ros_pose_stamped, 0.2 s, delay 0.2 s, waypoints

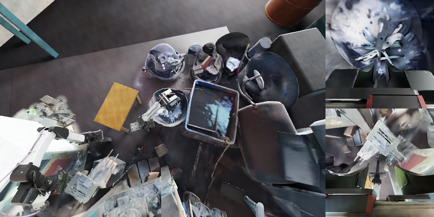R 276 -273 589, 48 -1 -88, -1 -100 0, 87. L -147 531 57, -24 -15 -96, -53 85 0, 26. Camera 221 358 1477, -26 7 -96, 24 97 1
right_pose: {position: {x: 0.2760, y: -0.2729, z: 0.5889}, orientation: {x: 0.969, y: -0.004, z: 0.246, w: 0.002}}
right_gripper: {position: 0.0870}
left_pose: {position: {x: -0.1470, y: 0.5309, z: 0.0567}, orientation: {x: 0.274, y: -0.951, z: 0.039, w: 0.137}}
left_gripper: {position: 0.0261}

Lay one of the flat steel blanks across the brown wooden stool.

right_pose: {position: {x: 0.2759, y: -0.2729, z: 0.5890}, orientation: {x: 0.969, y: -0.005, z: 0.246, w: 0.002}}
left_pose: {position: {x: -0.1429, y: 0.5282, z: 0.0483}, orientation: {x: 0.271, y: -0.952, z: 0.045, w: 0.132}}
left_gripper: {position: 0.0260}
